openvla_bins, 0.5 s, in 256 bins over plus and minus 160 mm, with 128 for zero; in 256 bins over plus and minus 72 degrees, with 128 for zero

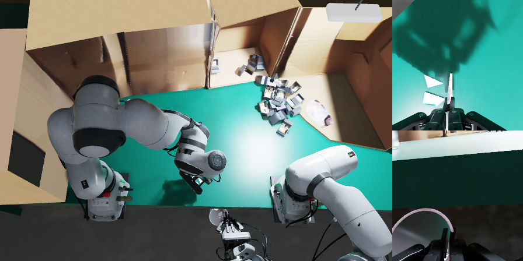R 144 400 1352, -10 -69 72, 99 -1 13, 7. L 6 197 1291, -19 27 94, -67 -74 8, 3. Camera 1284, 1 -42 -91

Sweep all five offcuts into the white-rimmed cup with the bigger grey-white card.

128 128 128 128 128 128 0 128 128 128 128 128 128 0
